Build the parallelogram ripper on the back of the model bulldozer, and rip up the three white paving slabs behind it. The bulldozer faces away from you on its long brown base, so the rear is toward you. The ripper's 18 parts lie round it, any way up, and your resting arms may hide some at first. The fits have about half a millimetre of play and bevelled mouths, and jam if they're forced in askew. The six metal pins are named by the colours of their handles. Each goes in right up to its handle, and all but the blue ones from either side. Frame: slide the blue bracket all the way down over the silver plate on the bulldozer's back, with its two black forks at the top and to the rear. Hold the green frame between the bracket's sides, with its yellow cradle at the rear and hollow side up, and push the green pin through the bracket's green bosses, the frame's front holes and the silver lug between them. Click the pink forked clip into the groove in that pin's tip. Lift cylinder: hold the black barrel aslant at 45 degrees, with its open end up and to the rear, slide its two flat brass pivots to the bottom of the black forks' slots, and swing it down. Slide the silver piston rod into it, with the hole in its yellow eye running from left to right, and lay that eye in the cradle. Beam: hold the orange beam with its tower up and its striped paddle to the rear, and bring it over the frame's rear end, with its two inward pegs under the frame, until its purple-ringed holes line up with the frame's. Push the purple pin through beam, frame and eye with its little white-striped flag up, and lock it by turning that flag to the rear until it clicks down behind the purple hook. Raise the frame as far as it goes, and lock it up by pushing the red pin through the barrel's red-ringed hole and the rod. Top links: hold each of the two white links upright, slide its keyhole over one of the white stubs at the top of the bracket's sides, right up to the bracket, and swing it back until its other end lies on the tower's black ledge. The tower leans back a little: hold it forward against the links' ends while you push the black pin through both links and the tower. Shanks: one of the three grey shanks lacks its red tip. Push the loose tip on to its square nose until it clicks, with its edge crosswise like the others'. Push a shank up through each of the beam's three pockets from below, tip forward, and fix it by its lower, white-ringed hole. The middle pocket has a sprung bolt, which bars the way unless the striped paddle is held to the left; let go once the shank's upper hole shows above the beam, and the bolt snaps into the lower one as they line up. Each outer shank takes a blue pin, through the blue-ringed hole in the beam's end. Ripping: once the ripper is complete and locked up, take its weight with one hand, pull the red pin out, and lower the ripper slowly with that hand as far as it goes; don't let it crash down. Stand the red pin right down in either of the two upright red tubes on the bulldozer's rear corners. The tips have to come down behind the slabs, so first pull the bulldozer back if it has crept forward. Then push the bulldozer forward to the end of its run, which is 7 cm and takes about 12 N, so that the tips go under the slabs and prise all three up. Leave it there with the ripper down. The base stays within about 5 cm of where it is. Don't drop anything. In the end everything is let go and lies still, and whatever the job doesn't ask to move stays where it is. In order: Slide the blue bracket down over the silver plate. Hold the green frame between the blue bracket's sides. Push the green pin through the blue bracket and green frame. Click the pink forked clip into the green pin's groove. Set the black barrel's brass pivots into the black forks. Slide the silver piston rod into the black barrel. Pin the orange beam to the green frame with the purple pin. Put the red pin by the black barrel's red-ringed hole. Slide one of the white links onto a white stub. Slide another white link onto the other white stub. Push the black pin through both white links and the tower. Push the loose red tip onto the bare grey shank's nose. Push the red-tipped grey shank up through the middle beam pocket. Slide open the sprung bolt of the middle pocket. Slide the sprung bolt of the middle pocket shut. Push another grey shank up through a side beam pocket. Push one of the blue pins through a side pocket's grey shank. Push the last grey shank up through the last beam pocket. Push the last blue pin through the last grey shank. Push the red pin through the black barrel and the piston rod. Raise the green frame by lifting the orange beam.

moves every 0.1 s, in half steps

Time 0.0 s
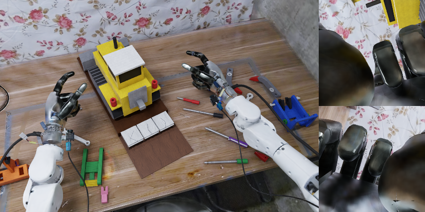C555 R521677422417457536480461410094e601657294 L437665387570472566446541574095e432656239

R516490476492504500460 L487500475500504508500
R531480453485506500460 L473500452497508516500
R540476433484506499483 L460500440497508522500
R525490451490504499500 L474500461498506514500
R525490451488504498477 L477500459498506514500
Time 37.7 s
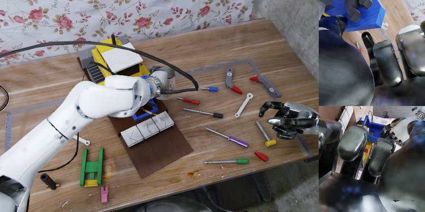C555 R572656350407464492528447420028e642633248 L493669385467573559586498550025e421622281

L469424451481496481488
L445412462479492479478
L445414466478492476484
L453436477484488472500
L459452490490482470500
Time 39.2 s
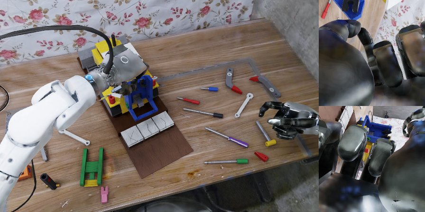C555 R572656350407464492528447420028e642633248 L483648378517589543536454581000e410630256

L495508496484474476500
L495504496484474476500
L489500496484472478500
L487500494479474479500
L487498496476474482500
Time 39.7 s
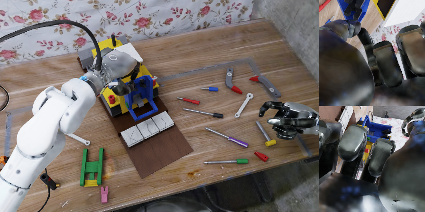C555 R572656350407464492528447420028e642633248 L480649378525591533507465593000e413635254

L484496497478474483500
L489494496478476483500
L486496498476474482500
L489496501478474483500
L492496504480474483500
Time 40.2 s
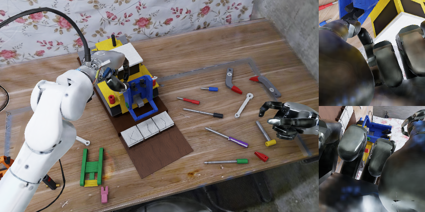C555 R572656350407464492528447420028e642633248 L475649377532592521480485597000e418637259

L498502508479472485500
L501506511479472485500
L509512513479472485500
L509516518481470486500
L518522522483470486500
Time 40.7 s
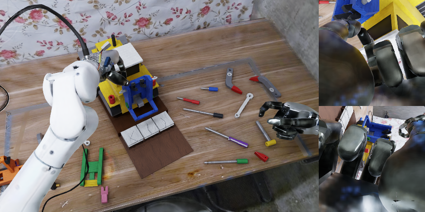C555 R572656350407464492528447420028e642633248 L475651381539591515454506588000e425638269

L522526524483468488500e527476556
L526528525485470489500e526470558
L522522524487476494500
L519520519489480495500
L514512510495490496500
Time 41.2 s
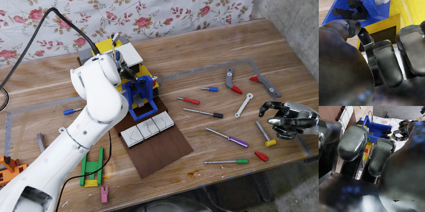C555 R572656350407464492528447420028e642633248 L479657386543589514436519575000e432633281

L510510507497492497500
L508512509495490496500
L510514509492488498500
L508510509494490498500
L510510509495490496500
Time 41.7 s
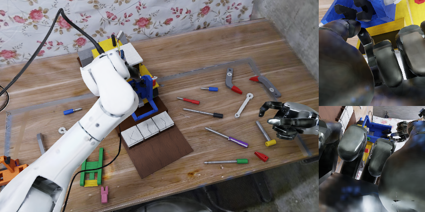C555 R572656350407464492528447420028e642633248 L481659389544588514431524568000e436632285

L508512509495490496500
L507510504496492499500
L504504501
hold
hold
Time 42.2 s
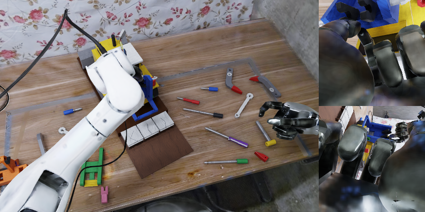C555 R572656350407464492528447420028e642633248 L482661390545588515428526564000e438631287

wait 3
L501506498
L501510498
L501514498
L500514500
L500514500
L501514498
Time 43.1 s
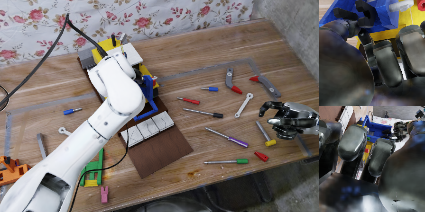C555 R572656350407464492528447420028e642633248 L482663389544588515428526564000e439633286

L501514498
L501514498
L501514498
L501514498
L501518496
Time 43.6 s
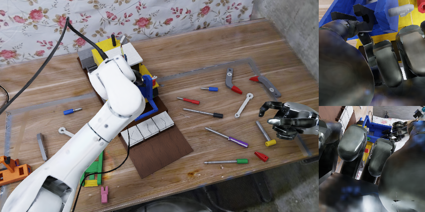C555 R572656350407464492528447420028e642633248 L481665390544588516428525564000e440634285

L500500500500500500500
L500500500
hold
hold
hold
L501490498
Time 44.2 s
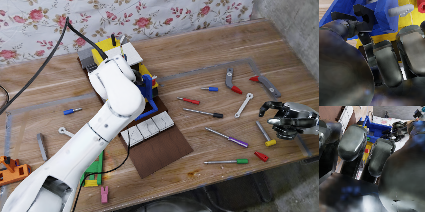C555 R572656350407464492528447420028e642633248 L481665390545588515428525564000e440634285

L504478495
L500478500
L496482505500500500500
L497492503
L497496503
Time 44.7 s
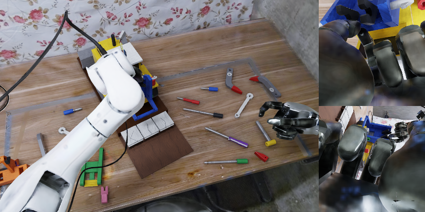C555 R572656350407464492528447420028e642633248 L481662390545588515428526564000e439632287

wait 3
L500504500
L501508498
L501514498
L501514498
L501514498
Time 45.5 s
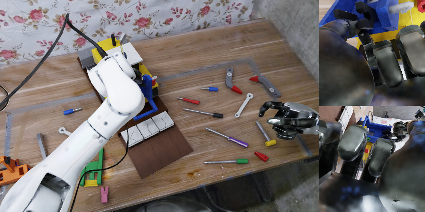C555 R572656350407464492528447420028e642633248 L481664390545588515428526564000e439633286

L501514498
L501514498
L500514500
L501514498
L501512498
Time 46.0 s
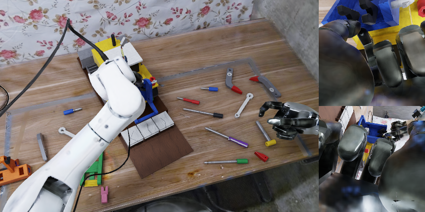C555 R572656350407464492528447420028e642633248 L481667389545588515428526564000e440635285

L501514498
L501514498
L501514498
L500514500e512520489
L500514500e514520488
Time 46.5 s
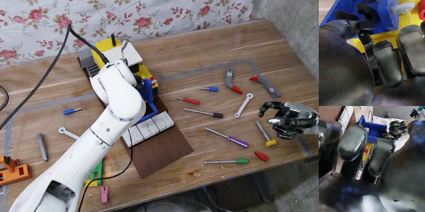C555 R572656350407464492528447420028e642633248 L481669390544588515428525564000e441637283

L501518496
L500500500500500500500
L500500500
hold
hold
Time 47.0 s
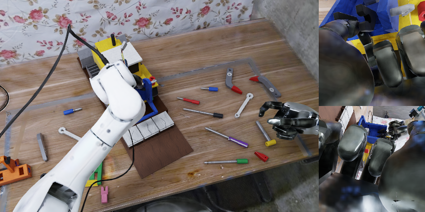C555 R572656350407464492528447420028e642633247 L481669390545588515428525564000e442638283

hold
R497518495507498485500 L501474498
R497536489513496471500 L501450496
R496538484517496465500 L495438494505512506500
R495538482519494466500 L488444490509524511500
R495540482518494468500 L484462483510532514540
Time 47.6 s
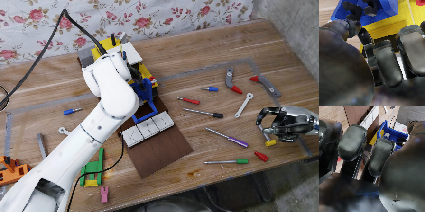C555 R571666348402490486517452414028e644629246 L481659388542590513435520573006e436634283

R495540484516494467500 L481472480512534514540
R495538482517496465500 L476486476512534516540
R493538481519494466500 L475494473512534516540e435490453
R492538479518494468500 L472500468510534516540e432484448
R491540481516494467500 L466502467511532518522
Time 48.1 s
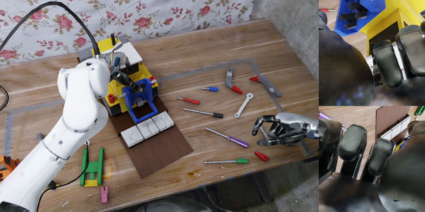C555 R570677345404523483508463407028e646624242 L477656381533594510459505591079e422633271

R491538481516494467500 L465504464512532516507
R494540479517494465500 L466510460510534516500
R492540479516494467500 L460514459510534516500
R490540478516496467500 L460516459512534516500
R490542478516496467505 L459518458512532516500
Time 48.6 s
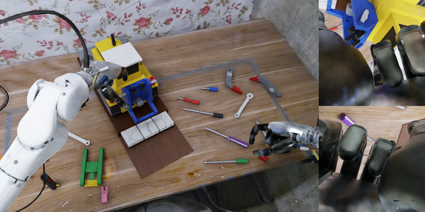C555 R570687342417554486502477403029e648619239 L470658372523597511490491599082e410629256

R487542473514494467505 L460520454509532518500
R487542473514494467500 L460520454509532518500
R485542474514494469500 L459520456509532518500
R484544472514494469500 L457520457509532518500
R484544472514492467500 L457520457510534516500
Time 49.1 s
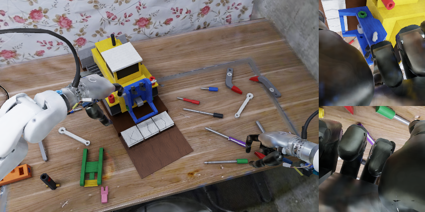C555 R570698339439579494500493400031e649615241 L462662361513598515523482596082e402620244

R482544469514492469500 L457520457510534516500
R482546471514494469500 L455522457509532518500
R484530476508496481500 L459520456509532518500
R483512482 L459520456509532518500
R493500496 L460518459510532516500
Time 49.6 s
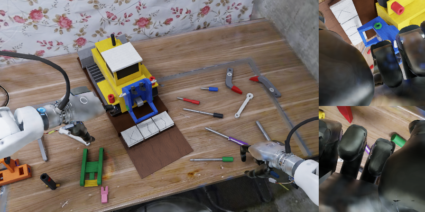C555 R567705334453588499503500400031e650615248 L453666350504597522554479582082e399613237

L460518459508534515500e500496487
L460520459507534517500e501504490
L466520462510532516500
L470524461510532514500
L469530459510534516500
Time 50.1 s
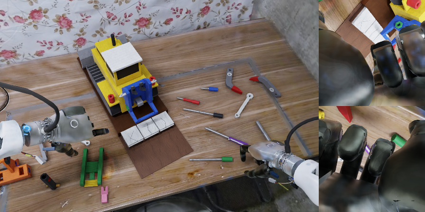C555 R567705334453588499503500400031e650615248 L445672340499595530579482559082e398611235

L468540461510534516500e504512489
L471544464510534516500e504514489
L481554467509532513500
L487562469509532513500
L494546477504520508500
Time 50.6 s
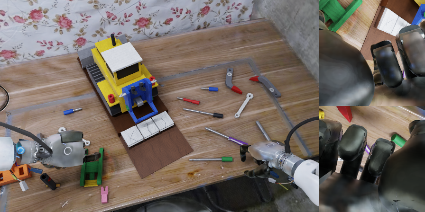C555 R567705334453588499503500400031e650615248 L439684333496592540594490534082e399613232

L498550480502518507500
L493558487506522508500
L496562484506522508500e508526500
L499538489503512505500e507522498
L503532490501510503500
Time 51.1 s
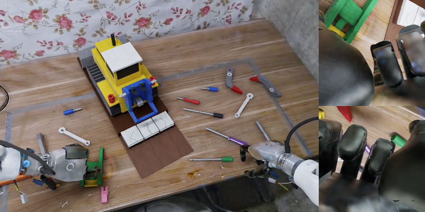C555 R567705334453588499503500400031e650615248 L437696330496590544598495519082e400617232

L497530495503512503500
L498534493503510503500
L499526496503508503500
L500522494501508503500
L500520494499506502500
